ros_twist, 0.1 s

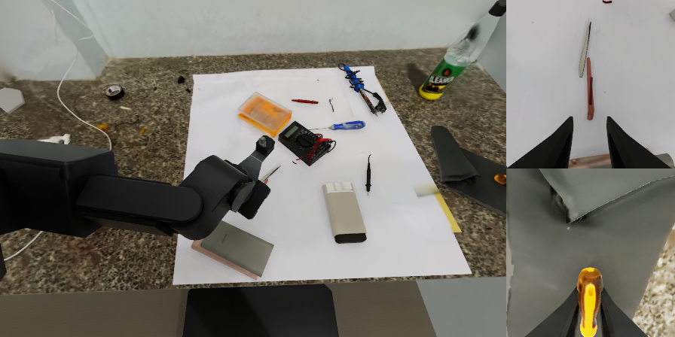R 467 -607 20, 8 19 -98, 93 -37 0, 20. L 413 35 73, 31 -22 -92, -60 -80 -1, 34. Base. Camera 219 26 516, 50 0 -87, 0 -100 0

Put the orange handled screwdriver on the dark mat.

right_twist: {linear: {x: 0.000, y: 0.000, z: 0.000}, angular: {x: 0.00, y: 0.00, z: 0.00}}
right_gripper: {position: 0.010}
left_twist: {linear: {x: -0.004, y: 0.001, z: -0.003}, angular: {x: 0.00, y: 0.00, z: 0.00}}
left_gripper: {position: 0.033}
cmd_vel: {linear: {x: 0.000, y: 0.000}, angular: {z: 0.00}}
